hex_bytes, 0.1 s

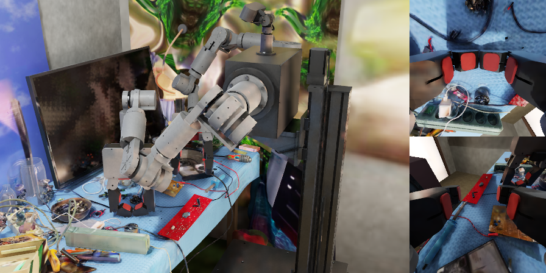R -50 760 1718, 0 47 -88, -100 0 0, 106. L -261 882 1545, 0 100 1, 100 0 -3, 0. Camera 866, 0 34 94, 100 0 0

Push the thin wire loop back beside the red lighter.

8008008008008008000007EE7FA7FF7FF802808FFF
